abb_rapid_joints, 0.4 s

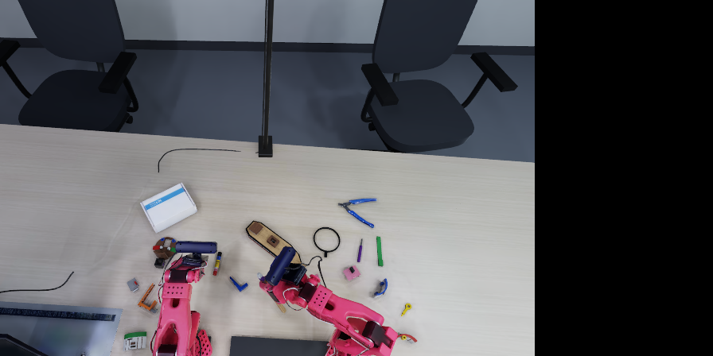R joints -60 -25 35 39 84, 121 23 106, 34 56 -76, 80 -60 -8, 10. L joints -1 -55 51 62 -82, 171 189 96, 51 4 -86, -12 99 -3, 21. Camera -105 24 878, 57 0 -82, 4 -100 3
T_ROB_R: MoveAbsJ [-60.3,-25.1,34.7,39.3,83.7], vmax, fine, tool0;
T_ROB_R: g_MoveTo 9.7;
T_ROB_L: MoveAbsJ [-1.4,-54.6,51.4,62.0,-81.8], vmax, fine, tool0;
T_ROB_L: g_MoveTo 21.3;

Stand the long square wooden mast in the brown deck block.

T_ROB_R: MoveAbsJ [-50.6,-38.4,57.8,0.1,88.6], vmax, fine, tool0;
T_ROB_R: g_MoveTo 0.0;
T_ROB_L: MoveAbsJ [18.2,-60.9,65.3,35.9,-83.8], vmax, fine, tool0;
T_ROB_L: g_MoveTo 20.1;
